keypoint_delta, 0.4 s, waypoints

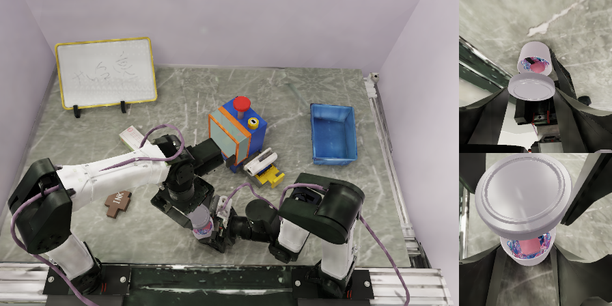R -31 917 314, -93 29 21, 22 0 98, 60. L -54 833 322, 1 100 0, 57 0 82, 64. Camera 938, 3 86 52, 100 -4 0

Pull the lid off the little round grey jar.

R500500500504498516494498480 L482499503492501488507500511
